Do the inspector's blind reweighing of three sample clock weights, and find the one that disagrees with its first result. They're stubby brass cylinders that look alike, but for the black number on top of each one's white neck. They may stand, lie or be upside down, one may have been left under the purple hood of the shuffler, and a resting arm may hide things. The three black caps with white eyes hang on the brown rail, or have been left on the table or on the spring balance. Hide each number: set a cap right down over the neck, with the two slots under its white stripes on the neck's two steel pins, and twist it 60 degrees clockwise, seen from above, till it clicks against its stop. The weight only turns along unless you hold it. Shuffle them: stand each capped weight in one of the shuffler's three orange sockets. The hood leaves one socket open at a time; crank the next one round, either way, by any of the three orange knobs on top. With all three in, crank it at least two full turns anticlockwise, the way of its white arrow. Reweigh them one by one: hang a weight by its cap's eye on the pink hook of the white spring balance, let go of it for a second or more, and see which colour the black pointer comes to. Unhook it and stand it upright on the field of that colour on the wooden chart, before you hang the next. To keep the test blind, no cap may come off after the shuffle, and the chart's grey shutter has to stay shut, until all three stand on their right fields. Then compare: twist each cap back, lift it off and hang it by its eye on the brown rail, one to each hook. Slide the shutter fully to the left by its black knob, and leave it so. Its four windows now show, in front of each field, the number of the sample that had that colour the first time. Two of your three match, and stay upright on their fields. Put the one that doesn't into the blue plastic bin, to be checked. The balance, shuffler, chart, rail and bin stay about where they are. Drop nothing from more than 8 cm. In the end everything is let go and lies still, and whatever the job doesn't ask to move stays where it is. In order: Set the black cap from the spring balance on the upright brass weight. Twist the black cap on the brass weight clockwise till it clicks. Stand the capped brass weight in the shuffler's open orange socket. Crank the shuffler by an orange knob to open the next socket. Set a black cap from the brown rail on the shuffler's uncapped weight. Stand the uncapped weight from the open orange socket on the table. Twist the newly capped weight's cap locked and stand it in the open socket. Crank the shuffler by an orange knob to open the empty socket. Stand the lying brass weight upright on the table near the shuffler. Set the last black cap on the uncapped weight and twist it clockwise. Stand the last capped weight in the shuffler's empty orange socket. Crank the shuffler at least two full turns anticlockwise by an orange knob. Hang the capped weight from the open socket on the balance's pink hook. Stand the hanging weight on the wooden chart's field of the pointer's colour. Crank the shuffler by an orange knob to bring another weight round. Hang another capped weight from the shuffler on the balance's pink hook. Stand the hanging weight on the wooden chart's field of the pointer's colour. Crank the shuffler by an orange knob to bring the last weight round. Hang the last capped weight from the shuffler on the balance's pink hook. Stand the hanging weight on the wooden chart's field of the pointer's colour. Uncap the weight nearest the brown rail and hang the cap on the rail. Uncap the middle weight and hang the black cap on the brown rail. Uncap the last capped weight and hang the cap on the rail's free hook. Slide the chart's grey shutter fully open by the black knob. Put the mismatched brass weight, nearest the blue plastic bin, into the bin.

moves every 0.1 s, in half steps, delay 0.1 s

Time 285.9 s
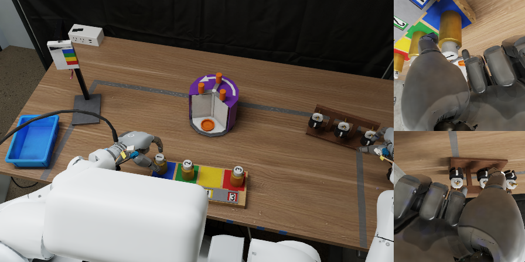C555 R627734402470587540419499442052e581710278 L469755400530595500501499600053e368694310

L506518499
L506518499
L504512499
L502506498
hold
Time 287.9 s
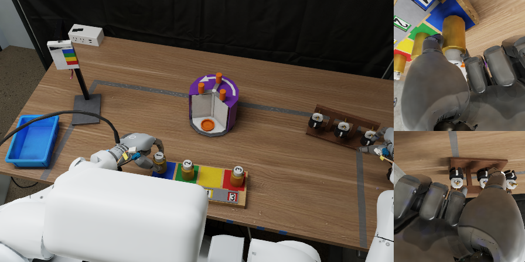C555 R627734402470587540419499442052e581710278 L469754399531595499501500600038e368694309

L423490524
L448492517
L448492517502496502490
L440490517
L421492524
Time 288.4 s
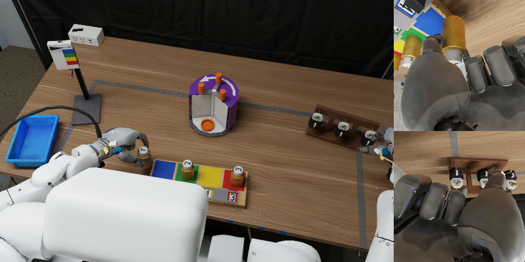C555 R627734402470587540419499442052e581710278 L456752402531595500501500600038e362685306

L446494517
L446494516
L440490517
L421490524502496502490
L448492517
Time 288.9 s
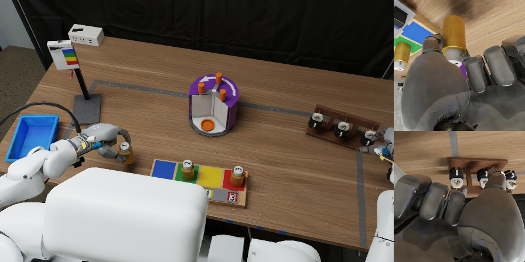C555 R627734402470587540419499442052e581710278 L441751405531595500500500600038e359679301

L450494515
L440490517500498498490
L421490522
L448492517
L450494517
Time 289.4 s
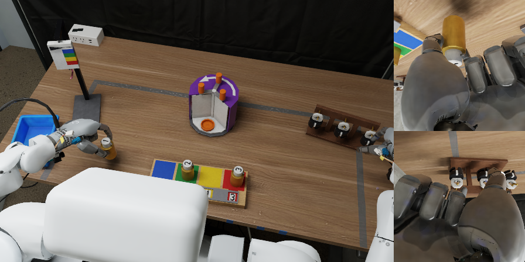C555 R627734402470587540419499442052e581710278 L427749409531595500498500600038e359676297

L440492517
L421490522500496502490
L448492517
L452492516
L442490514
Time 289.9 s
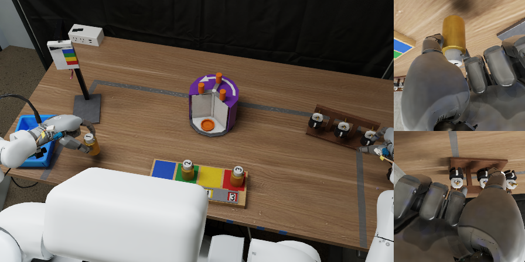C555 R627734402470587540419499442052e581710278 L414749412530595500498501600038e358675296

L423490522502496500490
L450490517
L452490516
L442486518
L421488526502496502490
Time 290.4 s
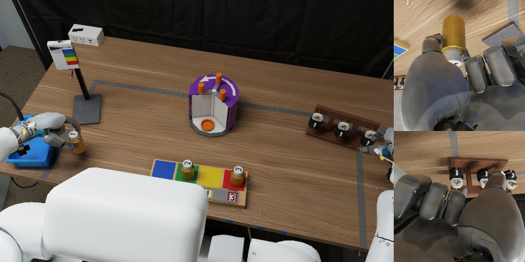C555 R627734402470587540419499442052e581710278 L400748414531595500497501600038e358674298

L451488521
L452488518
L442488518
L423490524500496500490
L452492516
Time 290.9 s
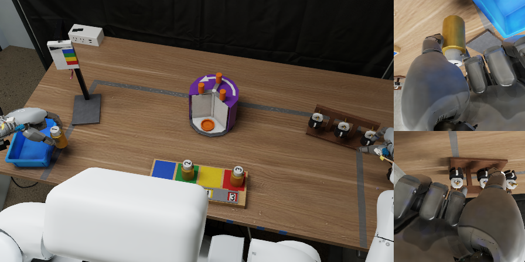C555 R627734402470587540419499442052e581710278 L385746417531595501496501600038e358673302

L452492516e506510521
L442492518e508514533
L426492527
L453492520
L454504518502496500490
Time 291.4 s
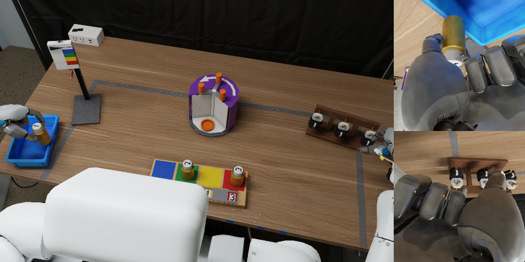C555 R627734402470587540419499442052e581710278 L371746420530595500495501600038e359675311

L446516517
L432524520
L455532522
L477534522
L493532517
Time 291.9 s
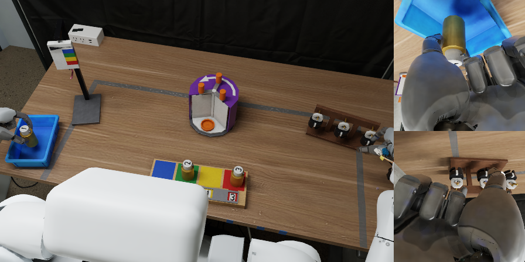C555 R627734402470587540419499442052e581710278 L359754422530596500494502600038e364679325

L493522517e525512550
L495512517e521502549
L495508515e517498538
L498500513e510498525
L500500510e507498515
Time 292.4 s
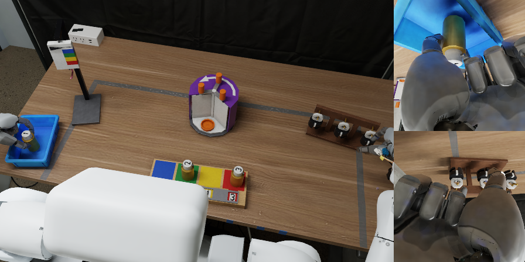C555 R627734402470587540419499442052e581710278 L357761423530595501493501600037e370681338

L501506508
L502508510
L501508508
L498514502
L499508504
